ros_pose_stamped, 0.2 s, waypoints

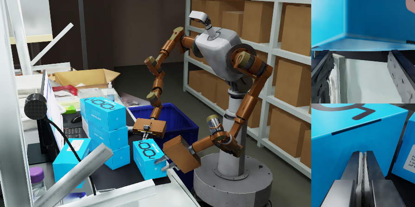R 562 355 570, 56 76 -32, 80 -59 0, 0. L 558 579 573, 70 -44 -56, -61 4 -79, 40. Camera 979 1677 1279, -32 -88 -34, -94 34 0
right_pose: {position: {x: 0.5616, y: 0.3549, z: 0.5701}, orientation: {x: -0.726, y: -0.366, z: -0.520, w: 0.262}}
right_gripper: {position: 0.0000}
left_pose: {position: {x: 0.5576, y: 0.5790, z: 0.5725}, orientation: {x: -0.537, y: 0.702, z: -0.437, w: 0.165}}
left_gripper: {position: 0.0403}

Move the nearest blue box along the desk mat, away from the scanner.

right_pose: {position: {x: 0.5587, y: 0.3560, z: 0.5557}, orientation: {x: -0.730, y: -0.362, z: -0.520, w: 0.256}}
right_gripper: {position: 0.0004}
left_pose: {position: {x: 0.5573, y: 0.5775, z: 0.5575}, orientation: {x: -0.531, y: 0.707, z: -0.439, w: 0.161}}
left_gripper: {position: 0.0407}
